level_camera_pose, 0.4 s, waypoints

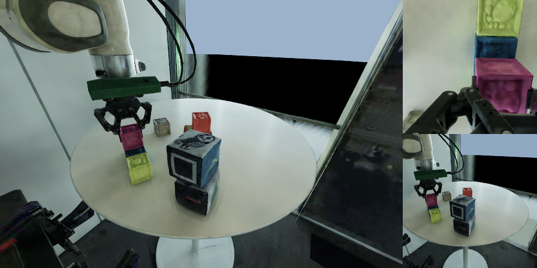R -201 238 396, 0 100 1, -86 1 -50, 50. Camera 324, 1 49 87, 100 -3 0
R450559349500600501414501450050

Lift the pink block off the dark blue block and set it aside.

R432551362500600501413500450009
